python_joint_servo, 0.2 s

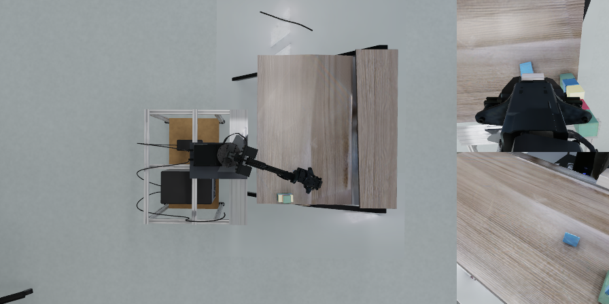R joints -18 7 6 1 77 -14, 311 -95 146, 0 0 -100, -8 -100 0, 29. Camera 55 17 1978, -3 0 -100, 100 1 -3
arm.servo_j([-0.316, 0.118, 0.099, 0.011, 1.348, -0.251])
arm.gripper.move(0.029)

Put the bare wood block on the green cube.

arm.servo_j([-0.425, 0.043, 0.103, 0.017, 1.410, -0.378])
arm.gripper.move(0.013)
